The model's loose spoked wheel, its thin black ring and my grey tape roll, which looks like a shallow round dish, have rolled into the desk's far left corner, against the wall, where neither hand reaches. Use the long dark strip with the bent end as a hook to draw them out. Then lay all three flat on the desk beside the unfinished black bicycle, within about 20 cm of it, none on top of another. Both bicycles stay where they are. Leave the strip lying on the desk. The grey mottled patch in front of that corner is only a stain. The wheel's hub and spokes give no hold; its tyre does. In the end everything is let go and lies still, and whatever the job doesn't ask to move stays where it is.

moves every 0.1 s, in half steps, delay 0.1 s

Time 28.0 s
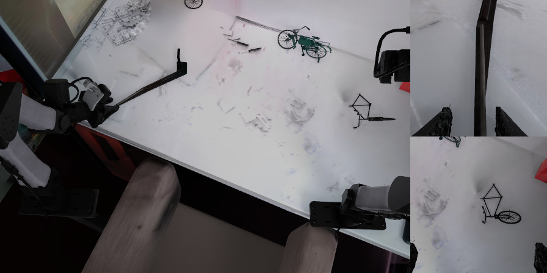C567 R609667363502588547600500497094 L427741384566557550560500420037

L497510495494498501500
L496510493494498501500
L498510492494498501500
L498510492494498501500
L496508493494498501464
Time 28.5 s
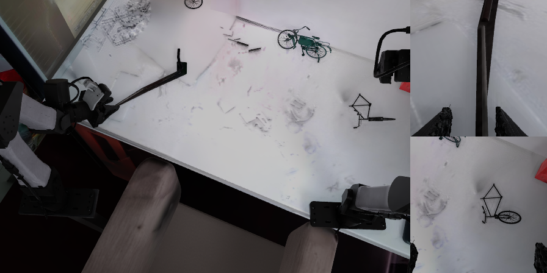C567 R609667363502588547600500497094 L427741384566556550561501420037

L498504492495500503464
L500504490494500501485
L500504490494502501493
L500490490494502501493
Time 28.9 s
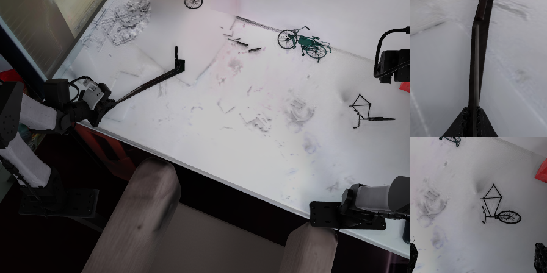C567 R609667363502588547600500497094 L427741385565556551561501421008

L500476490494502501493
L507440494491498498493
L515404503491498496493
L545370531476488485493
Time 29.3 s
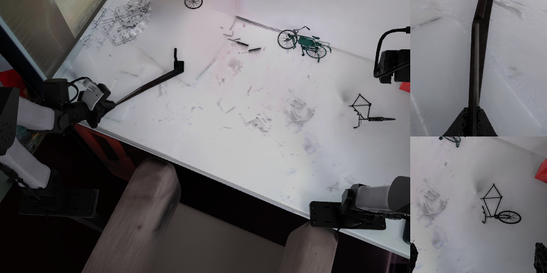C567 R609667363502588547600500497094 L427739382564560548562497422008

L574346560466478474493
L600328587452466465493
L606324596442458459493
L602328607436452456493
